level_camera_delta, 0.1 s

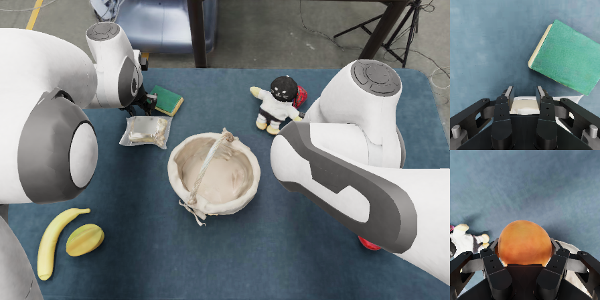R 160 669 279, -12 99 6, -41 0 -91, 68. L -263 827 495, -1 100 -1, 100 1 0, 35. Camera 859, 0 91 41, 100 1 0

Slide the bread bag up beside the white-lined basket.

R425461473504499514460 L513499465500499499501
